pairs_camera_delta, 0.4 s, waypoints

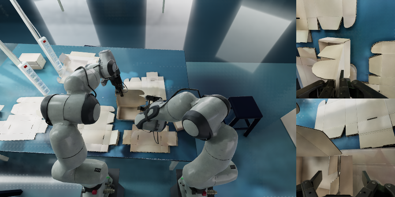R -22 87 1229, -30 9 95, 95 15 28, 85. L -196 -27 1192, 20 73 66, 4 -68 74, 3. Camera 1170, 1 -56 -83

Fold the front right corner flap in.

R: position x=-17 y=+11 z=+31 rotation rx=+0.8 ry=-2.1 rz=+2.3 grip=+2 | L: position x=+0 y=+0 z=+0 rotation rx=-0.1 ry=+0.1 rz=+0.0 grip=-2
